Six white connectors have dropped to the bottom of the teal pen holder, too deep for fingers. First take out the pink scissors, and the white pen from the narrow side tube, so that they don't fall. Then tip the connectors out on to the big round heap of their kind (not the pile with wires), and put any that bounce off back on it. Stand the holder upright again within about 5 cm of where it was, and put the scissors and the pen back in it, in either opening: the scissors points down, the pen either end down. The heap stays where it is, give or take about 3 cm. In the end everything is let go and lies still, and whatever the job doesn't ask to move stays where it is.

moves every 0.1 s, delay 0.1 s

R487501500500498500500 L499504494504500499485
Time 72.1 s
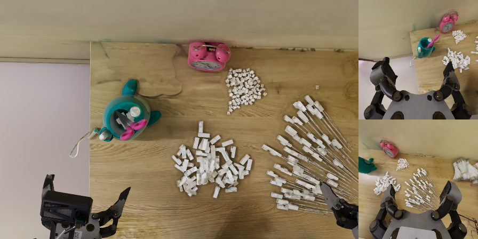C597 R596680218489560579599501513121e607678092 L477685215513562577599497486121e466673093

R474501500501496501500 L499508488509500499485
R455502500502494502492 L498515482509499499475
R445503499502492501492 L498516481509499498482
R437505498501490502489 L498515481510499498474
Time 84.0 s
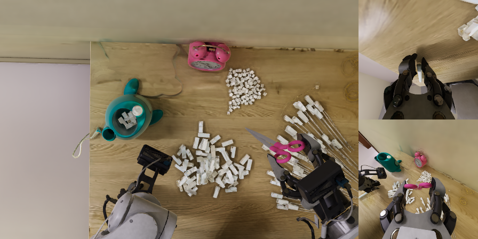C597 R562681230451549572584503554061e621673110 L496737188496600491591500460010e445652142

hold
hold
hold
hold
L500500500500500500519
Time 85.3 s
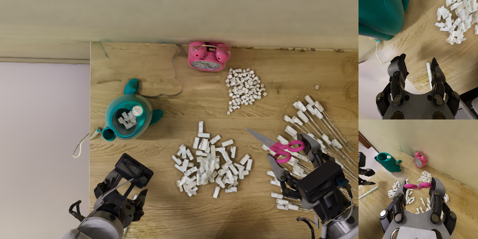C597 R562681230451549572584503554061e621673110 L492726201526591531585494448058e423643128

L468496532530507478533
L469497531528506479535
L470498530527506480521
L478500524520504485510
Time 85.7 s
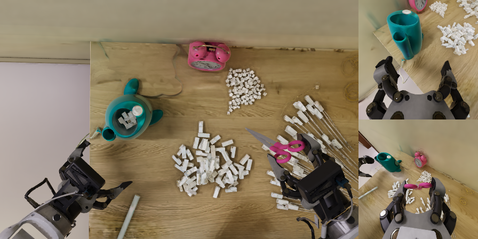C597 R562681230451549572584503554061e621673110 L482720218562548562573494432114e419642118

L484502518514503490500e523523511
L494500510508502495500e515514506
L497501505
hold
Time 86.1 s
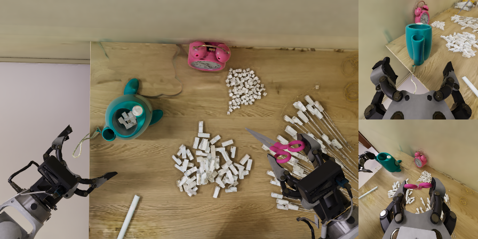C597 R562681230451549572584503554061e621673110 L477720225569529566570497428119e426649122

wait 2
L509502507
L517505514
L522506518
L522508518
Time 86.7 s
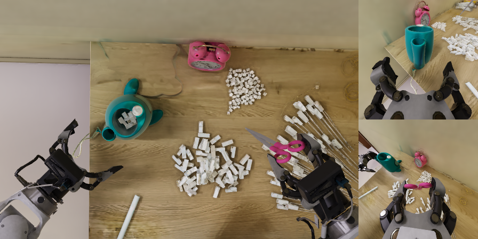C597 R562681230451549572584503554061e621673110 L481722229569529566570497429119e429651125

L521508518
L521508518
L518507516
L517506514
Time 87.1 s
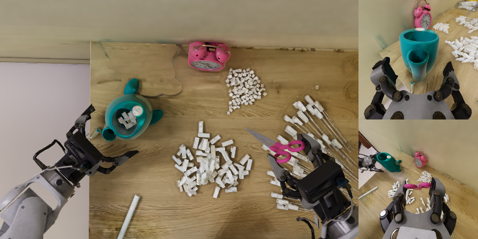C597 R562681230451549572584503554061e621673110 L489725236569529566570497428119e438654132

L510503508499501499460
L504501503499501499460
L499501501500500500460
L501501499500500501460
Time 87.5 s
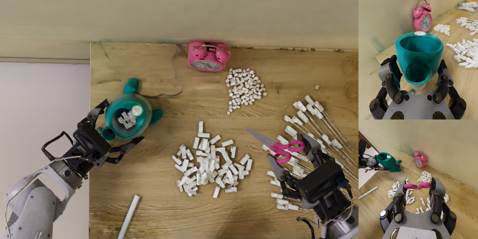C597 R562681230451549572584503554061e621673110 L492726239570528566569496428094e442655136

L501501499500500501460
L501501499500500500460
hold
hold
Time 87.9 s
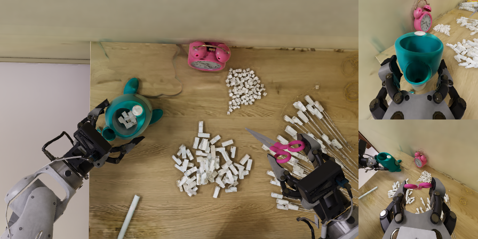C597 R562681230451549572584503554061e621673110 L493726239570528566570497428094e442655135

hold
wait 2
L501490498500500501490
L501478496500501502490
L505473494502503511490
